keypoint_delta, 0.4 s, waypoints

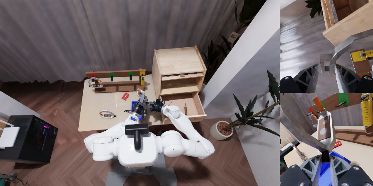R 50 1133 543, -81 33 49, 59 41 70, 15. L 8 992 555, 36 -24 90, -20 92 33, 26. Camera 1333, -1 87 50, 100 1 0

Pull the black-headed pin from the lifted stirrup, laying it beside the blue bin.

R503500496509506510492494489 L500500500504476492494524509
